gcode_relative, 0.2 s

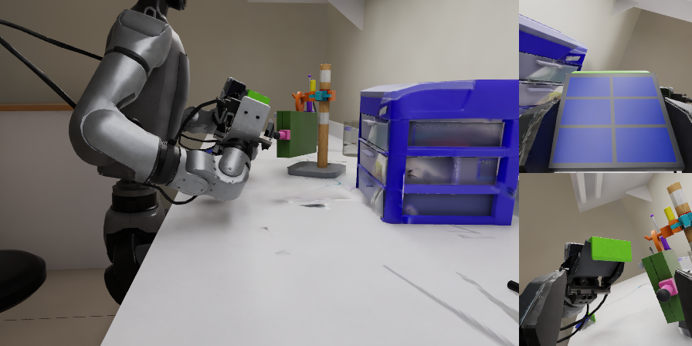R 175 -74 160, 33 81 48, 92 -15 -37, 65. L 187 69 181, 45 -83 32, -87 -32 38, 60. Camera 85 -795 208, 14 97 -21, 99 -14 0

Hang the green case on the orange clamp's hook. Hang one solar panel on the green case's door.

T1 G91 G1 X-2.6 Y5.9 Z0.4 A-3.0 B-1.7 C-2.3 S65.8
T2 G91 G1 X2.6 Y27.3 Z-0.9 A2.0 B-3.4 C7.4 S19.0
